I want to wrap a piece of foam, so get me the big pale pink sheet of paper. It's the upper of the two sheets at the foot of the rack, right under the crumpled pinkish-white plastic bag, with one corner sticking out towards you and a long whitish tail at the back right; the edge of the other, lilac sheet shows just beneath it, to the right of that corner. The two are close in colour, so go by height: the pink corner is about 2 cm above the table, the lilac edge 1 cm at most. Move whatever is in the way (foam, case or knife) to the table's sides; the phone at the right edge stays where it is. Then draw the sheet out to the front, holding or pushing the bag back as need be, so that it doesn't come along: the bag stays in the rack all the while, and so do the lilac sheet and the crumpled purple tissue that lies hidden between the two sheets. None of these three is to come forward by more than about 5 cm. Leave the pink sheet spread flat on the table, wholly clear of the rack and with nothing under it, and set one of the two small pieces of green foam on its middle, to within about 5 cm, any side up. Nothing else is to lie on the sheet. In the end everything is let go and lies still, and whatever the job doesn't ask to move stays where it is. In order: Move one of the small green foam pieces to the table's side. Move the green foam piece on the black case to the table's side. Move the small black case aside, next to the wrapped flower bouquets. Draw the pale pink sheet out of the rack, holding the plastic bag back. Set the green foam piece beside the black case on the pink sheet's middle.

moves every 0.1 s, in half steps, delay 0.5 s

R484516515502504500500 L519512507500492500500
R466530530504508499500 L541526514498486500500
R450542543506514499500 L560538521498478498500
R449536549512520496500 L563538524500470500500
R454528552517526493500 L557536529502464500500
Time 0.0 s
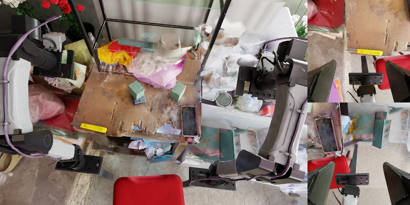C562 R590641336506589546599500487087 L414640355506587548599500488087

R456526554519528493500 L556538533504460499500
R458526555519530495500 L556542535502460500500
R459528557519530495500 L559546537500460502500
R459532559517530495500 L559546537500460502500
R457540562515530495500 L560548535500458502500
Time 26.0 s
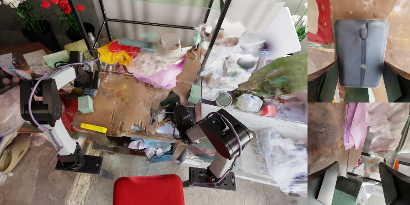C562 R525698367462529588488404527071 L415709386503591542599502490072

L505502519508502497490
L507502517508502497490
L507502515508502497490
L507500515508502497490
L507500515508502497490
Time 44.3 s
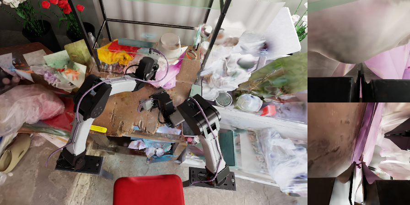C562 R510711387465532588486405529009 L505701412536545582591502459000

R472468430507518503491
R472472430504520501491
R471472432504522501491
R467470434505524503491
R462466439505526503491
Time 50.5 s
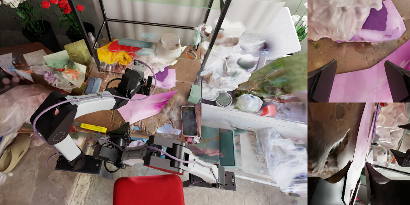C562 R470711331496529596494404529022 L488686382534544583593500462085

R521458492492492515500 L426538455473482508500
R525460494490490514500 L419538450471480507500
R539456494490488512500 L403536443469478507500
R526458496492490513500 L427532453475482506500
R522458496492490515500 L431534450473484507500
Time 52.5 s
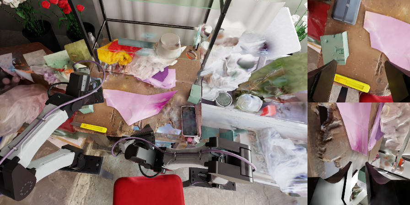C562 R495694323472547584495412547022 L428681355491572569599499514085

R524492498496494503500 L487516468481502497500
R524494498496494501500 L489514469483502497500
R524494498496496503500 L492510473483504497500
R524492498496496503500 L492510473483502497500
R524492498496496503500 L492512473483502497500
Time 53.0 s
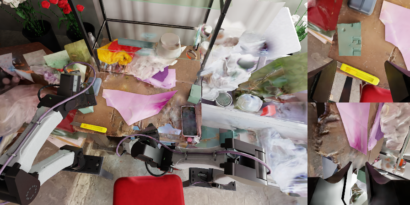C562 R498691322468549581494414550022 L420682349486578562598501521085

R522494498 L498508478485504496500
R518496499 L503506481487504496500
R516498499 L506506485489506496500
R516498499 L508506487489506496500
R516498499 L508504487489506496500
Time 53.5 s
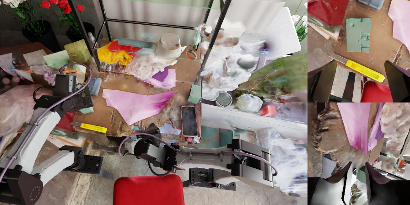C562 R500690322467550580493414551022 L416683347484579559597502523085

R512496500 L508506487489504494500
R506496499 L507504491491504495500
L503504493493502497500
L504506497
L502506498
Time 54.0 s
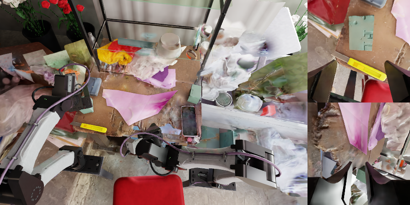C562 R501690322466551579493415552022 L415683346484580557597503523085

hold
hold
hold
hold
L494516515
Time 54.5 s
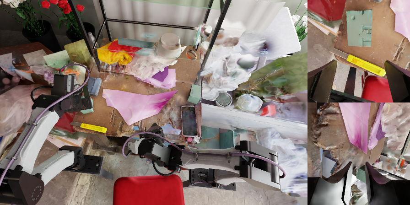C562 R503690322465551579493415552022 L416684344487583554598502521085

L490534528
L487556545
L488568551
L492560540
L494550539508502499500
L496542539510502498500
L496546535508502499500
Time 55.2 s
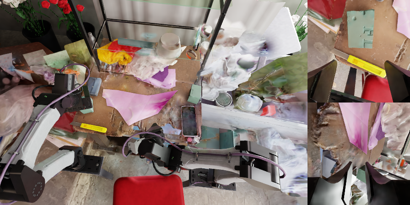C562 R503690322465551579493415552022 L415686346486584553598502522085

L498538523
L497532521
L497530519
L496534515
L497534509
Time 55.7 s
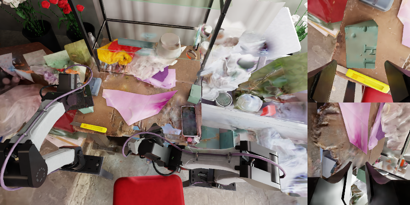C562 R503690322465551579493415552023 L414695353486584552598502522085

L497532509
L497530509
L497534509
L499530504
L498524500
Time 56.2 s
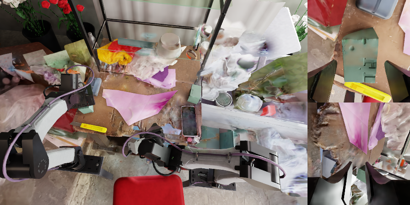C562 R503690322465551579493415552023 L413699357487583554598502522085

L497518496
L499518494
L499518494
L499520494
L499516494
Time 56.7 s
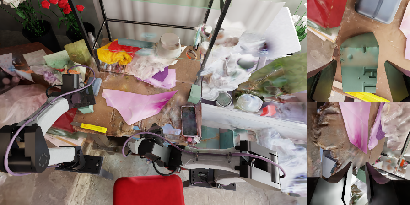C562 R503690322465551579493415552023 L413702359487583554598501521085

L500508498
hold
hold
hold
hold
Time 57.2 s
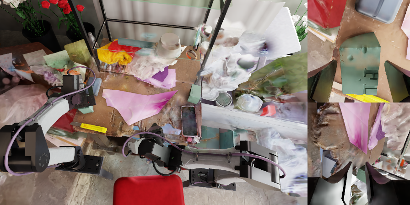C562 R503690322465551579493415552023 L413704358487583554598501521085

hold
L500502498498500500460
L500502498498500500460
L500502498498500500467
L500500498498500500487
